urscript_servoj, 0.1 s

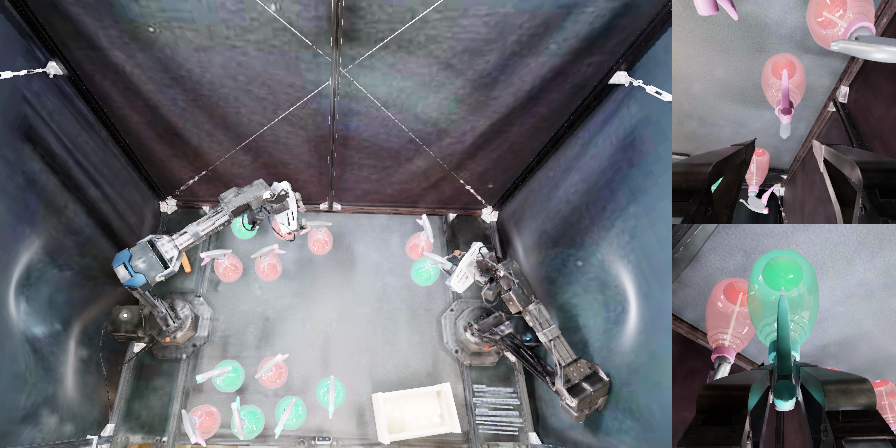R joints -62 -53 50 14 64 152, 157 -332 202, 33 40 -85, -79 61 -2, 10. L joints 41 6 -5 -11 66 -151, 279 80 233, 11 -39 -91, 97 24 1, 51. Camera -229 8 1245, 44 -2 -90, 2 -100 3
servoj([-1.0886, -0.9277, 0.8741, 0.2500, 1.1117, 2.6504]) # right
rq_move(213) # right
servoj([0.7109, 0.1057, -0.0839, -0.1873, 1.1604, -2.6440]) # left
rq_move(47) # left

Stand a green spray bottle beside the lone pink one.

servoj([-1.0807, -0.9173, 0.8731, 0.2458, 1.1102, 2.6589]) # right
rq_move(254) # right
servoj([0.7154, 0.1143, -0.0846, -0.1881, 1.1620, -2.6412]) # left
rq_move(40) # left
